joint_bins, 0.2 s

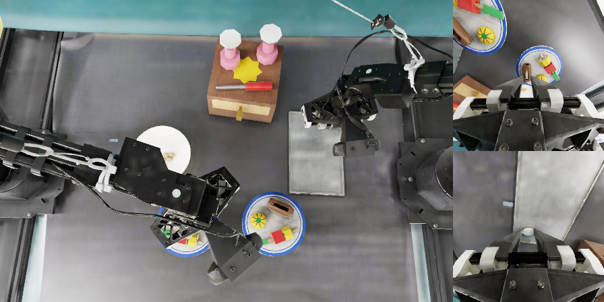R joints -29 3 44 0 44 -128, 133 -227 16, -1 -1 -100, -15 99 -1, 25. L joints -14 16 -3 2 80 34, -91 60 133, 5 4 -100, -66 75 0, 15. Camera -173 1 787, 29 1 -96, 3 -100 -1

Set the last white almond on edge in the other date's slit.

129 117 122 137 147 128 80 132 123 120 128 130 131 66
